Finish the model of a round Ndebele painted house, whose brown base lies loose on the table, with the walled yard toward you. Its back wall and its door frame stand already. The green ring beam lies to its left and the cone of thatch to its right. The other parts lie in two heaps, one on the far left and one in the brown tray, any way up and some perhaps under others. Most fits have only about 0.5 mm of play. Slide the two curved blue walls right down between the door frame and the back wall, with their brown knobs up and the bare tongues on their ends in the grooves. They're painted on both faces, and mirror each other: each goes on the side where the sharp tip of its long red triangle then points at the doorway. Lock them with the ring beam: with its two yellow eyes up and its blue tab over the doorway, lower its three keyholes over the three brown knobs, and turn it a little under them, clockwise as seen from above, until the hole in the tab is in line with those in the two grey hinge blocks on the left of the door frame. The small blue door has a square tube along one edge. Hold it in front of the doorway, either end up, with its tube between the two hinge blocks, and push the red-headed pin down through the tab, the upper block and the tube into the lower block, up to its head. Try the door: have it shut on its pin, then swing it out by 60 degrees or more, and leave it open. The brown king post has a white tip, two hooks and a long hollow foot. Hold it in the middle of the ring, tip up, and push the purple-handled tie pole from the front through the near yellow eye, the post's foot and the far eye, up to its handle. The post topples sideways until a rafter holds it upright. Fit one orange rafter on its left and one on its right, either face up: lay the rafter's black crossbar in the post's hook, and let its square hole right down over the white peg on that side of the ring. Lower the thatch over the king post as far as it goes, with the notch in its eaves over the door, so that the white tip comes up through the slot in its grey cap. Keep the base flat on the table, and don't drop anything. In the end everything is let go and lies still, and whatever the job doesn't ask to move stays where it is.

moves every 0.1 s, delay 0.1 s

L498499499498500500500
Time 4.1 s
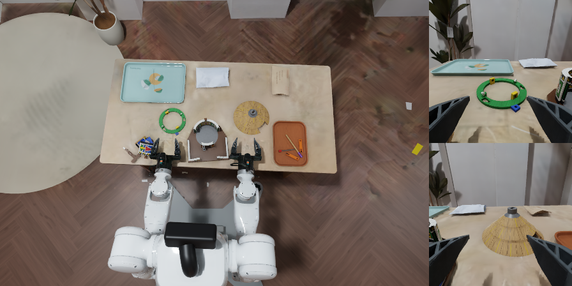C574 R533828349504515599600504495079e527802208 L437831351505517598600499495079e429801210

L496498497496500500500
L492495494492500500500
L489495492488500501500
L485490490486499501500
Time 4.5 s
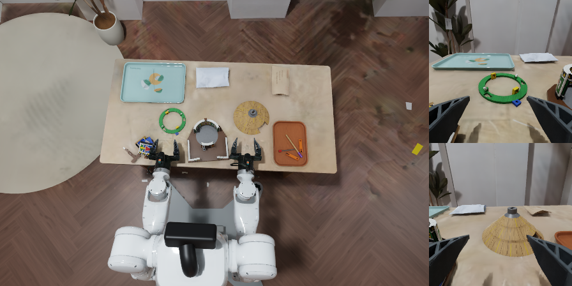C574 R533828349504515599600504495079e527802208 L435832349505527596600499495079e429801209

L483489489484499501500
L482487489484500501500
L483486489484500501500
L482485490484499501500
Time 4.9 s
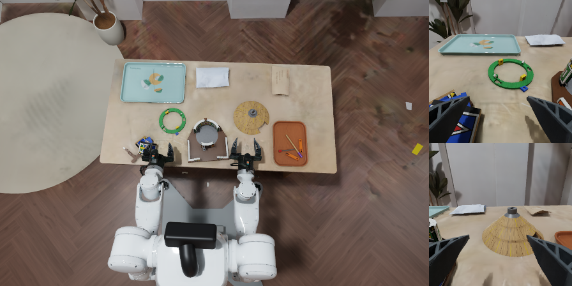C574 R533828349504515599600504495079e527802208 L429830344504551586600499496079e426801210

L483485491484499501500
L481489488483500502500
L489489497492500501500
L486496488485501503500e394466531
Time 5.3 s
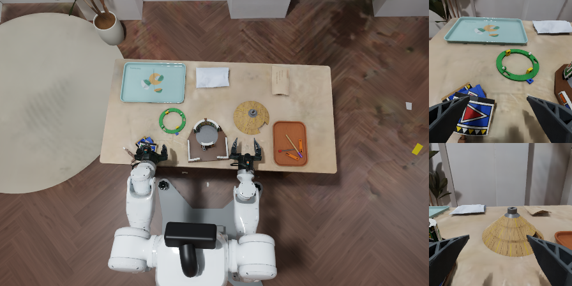C574 R533828349504515599600504495079e527802208 L423824341503567574600497498079e413800218

L483495483479501503500e399456542
L477492480475501504500e404444550
L479494482479501505500e423448542
L476493481478501505500e440453539
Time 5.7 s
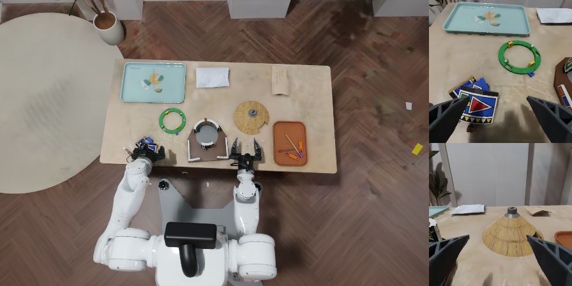C574 R533828349504515599600504495079e527802208 L421823338505577564600495498079e391792226

L476493483479500505500e456459535
L479491488484500504500e467464529
L486492496492500503500e478473517
L491495499496500502500
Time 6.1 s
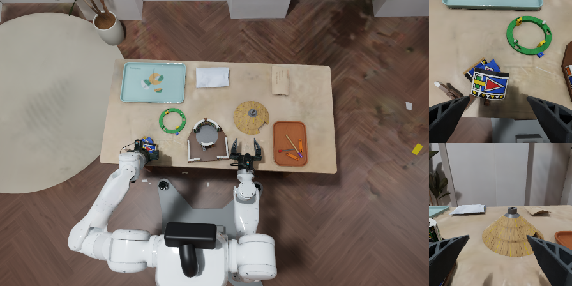C574 R533828349504515599600504495079e527802208 L414820332502590544600499498079e374777239

L494498497494500501500
L492497497494500501500e484473513
L492496498495500501500e483469513
L492497498496500502500
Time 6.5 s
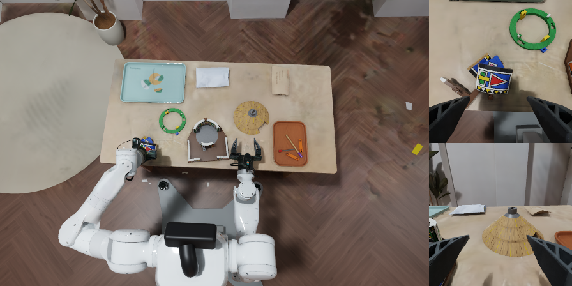C574 R533828349504515599600504495079e527802208 L413820331502593536600498498079e370769243

L494498498497500501500
L494498497496500501500
L495498499497500501500e493483507
L497498501e494485505
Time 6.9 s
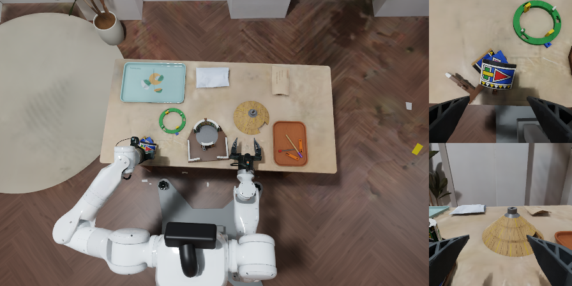C574 R533828349504515599600504495079e527802208 L412819330502595531600499498079e368765245

L497499501
hold
hold
hold
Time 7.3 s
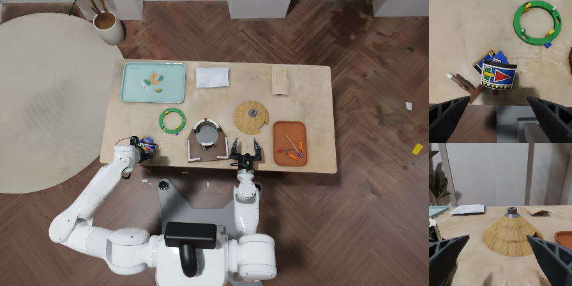C574 R533828349504515599600504495079e527802208 L411819330501595531600499498079e366762246

hold
L499501500500501501500
L499501500500503502500
L499502501501508503500e495488502
L499503502501511504500e494484502
L496503501500514506500
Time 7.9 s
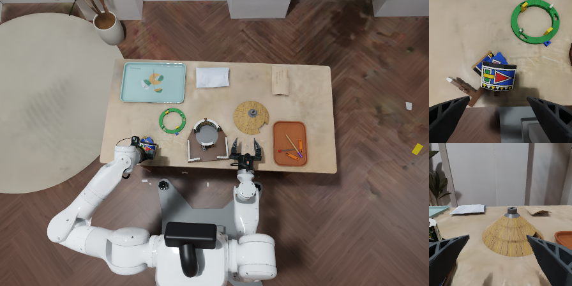C574 R533828349504515599600504495079e527802208 L411819330501595532600502491079e365759246

L497504502501515505500
L497504502501515505500
L495505501500516507500e492467508
L495504502501516507500
